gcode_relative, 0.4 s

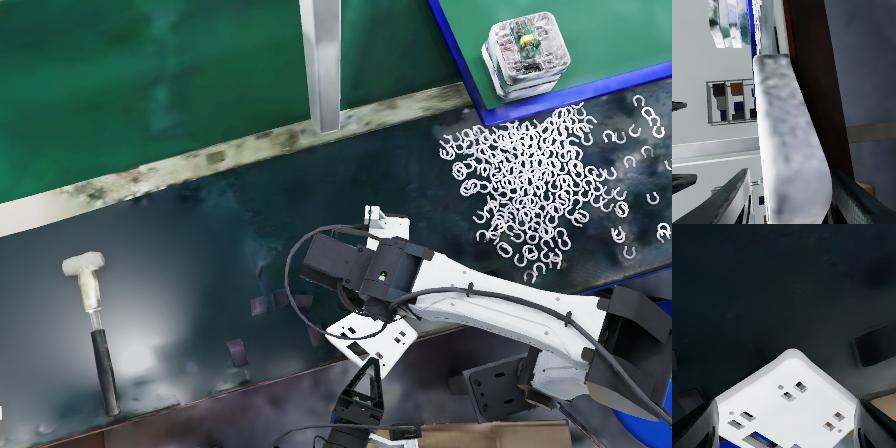R 183 -107 98, 13 -4 -99, -33 -94 -1, 66. L 79 -71 14, 81 -57 -17, -13 12 -98, 39. Camera 56 -10 1047, 24 -7 -97, -27 -96 0

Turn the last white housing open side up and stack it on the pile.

T1 G91 G1 X53.5 Y-64.1 Z46.8 A22.7 B-18.6 C-8.5 S26.0
T2 G91 G1 X-0.3 Y0.0 Z0.6 A-0.2 B0.1 C0.1 S0.0
